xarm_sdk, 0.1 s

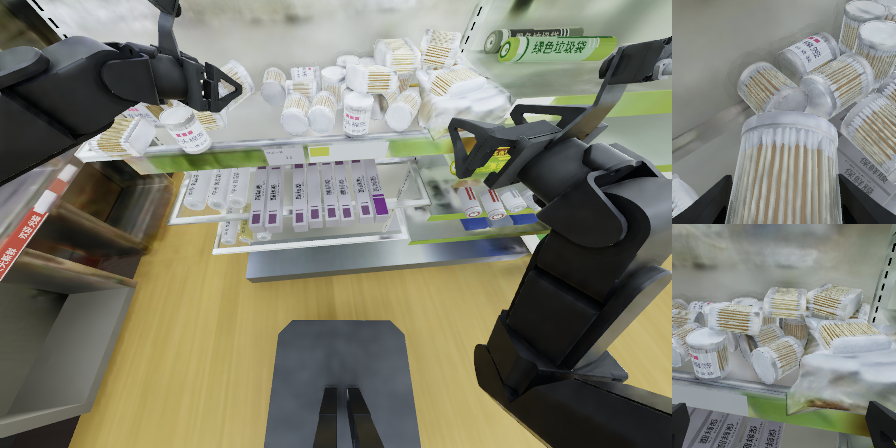R 479 -184 129, 95 29 -7, 29 -96 1, 99. L 643 238 96, 77 -45 -44, -53 -85 -5, 56. Base. Camera 218 24 295, 50 0 -87, 0 -100 0
right.set_servo_cartesian([478.6, -183.7, 128.5, 175.7, -85.8, 21.2])
right.set_gripper_position(843)
left.set_servo_cartesian([643.5, 237.8, 96.1, -173.0, -63.5, -38.1])
left.set_gripper_position(480)
base.move(0.0, 0.0, 0.0)

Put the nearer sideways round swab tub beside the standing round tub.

right.set_servo_cartesian([478.7, -183.9, 128.3, 175.6, -85.8, 21.3])
left.set_servo_cartesian([634.2, 242.6, 96.9, -172.5, -64.3, -30.7])
left.set_gripper_position(140)
